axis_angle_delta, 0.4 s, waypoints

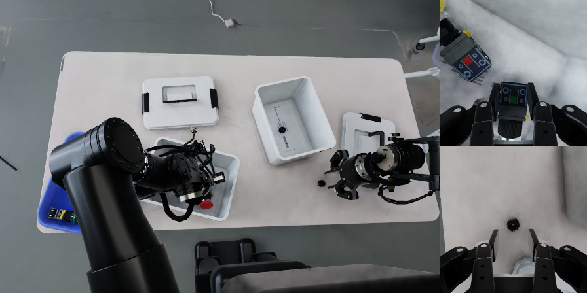R 298 -202 65, 0 9 -100, 100 10 1, 40. L 285 172 42, 14 -17 -98, 23 -95 20, 34. Camera 144 194 865, 30 -8 -95, 0 -100 8

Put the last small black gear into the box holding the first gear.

right position: -0.2 0.2 -3.6; rotation: -0.09 0.83 0.54 0.2; gripper: 4.1
left position: -0.1 0.1 1.1; rotation: -0.77 -0.39 0.50 0.1; gripper: 4.9
